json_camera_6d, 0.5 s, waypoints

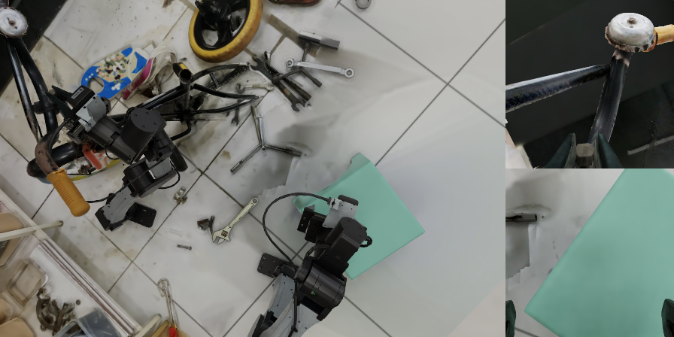R 198 117 780, 28 -42 86, 94 30 -16, 98. L -391 -146 622, -76 -61 -24, 53 -78 32, 14. Camera 1096, -16 0 -99
{"right": {"position": [0.198, 0.117, 0.780], "rotation": [0.195, -0.857, -0.477, 0.939, 0.303, -0.161], "gripper": 0.098}, "left": {"position": [-0.391, -0.146, 0.622], "rotation": [0.380, -0.116, -0.918, 0.531, -0.785, 0.319], "gripper": 0.014}}

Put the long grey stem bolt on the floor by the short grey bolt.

{"right": {"position": [0.198, 0.117, 0.780], "rotation": [0.194, -0.857, -0.478, 0.939, 0.303, -0.161], "gripper": 0.098}, "left": {"position": [-0.388, -0.149, 0.614], "rotation": [0.428, -0.096, -0.899, 0.489, -0.812, 0.319], "gripper": 0.008}}
